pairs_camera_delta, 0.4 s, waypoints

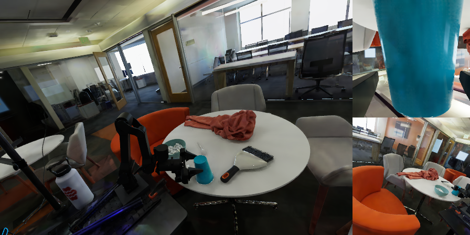R 110 223 706, 100 -3 2, -3 -42 91, 86. Camera 589, -25 -89 -38

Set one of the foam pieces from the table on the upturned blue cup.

position x=-59 y=-18 z=-9 rotation rx=+5.6 ry=-1.2 rz=+1.6 grip=+1
